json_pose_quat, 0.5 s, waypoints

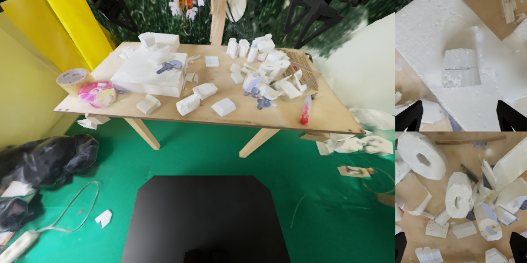R 618 -250 138, 1 11 -99, -99 10 1, 99. L 737 266 129, 34 -42 -84, -78 -62 0, 71. Base. Camera 220 26 277, 50 0 -87, 0 -100 0
{"right": {"position": [0.618, -0.250, 0.138], "rotation": [0.040, -0.668, 0.742, 0.040], "gripper": 0.099}, "left": {"position": [0.737, 0.266, 0.129], "rotation": [0.122, 0.864, -0.418, 0.255], "gripper": 0.071}, "base": [0.000, 0.000, 0.000]}

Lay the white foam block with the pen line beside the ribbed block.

{"right": {"rotation": [0.039, -0.668, 0.742, 0.041]}, "left": {"position": [0.759, 0.231, 0.076], "rotation": [0.131, 0.860, -0.420, 0.260], "gripper": 0.072}}
